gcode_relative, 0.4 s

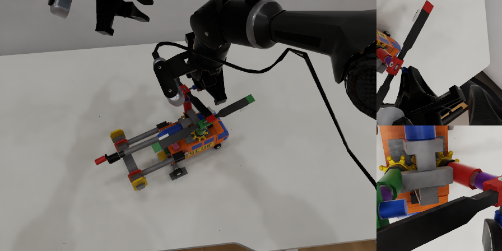R 437 -50 177, 25 4 -97, 92 29 26, 8. L 495 49 326, 26 -52 -81, 82 -32 47, 24. Camera 19 24 718, 51 -6 -86, -11 -99 0

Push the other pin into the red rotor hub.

T1 G91 G1 X-0.6 Y1.8 Z0.2 A0.2 B0.5 C1.9 S0.0
T2 G91 G1 X0.0 Y0.0 Z0.0 A0.0 B0.0 C0.0 S22.9
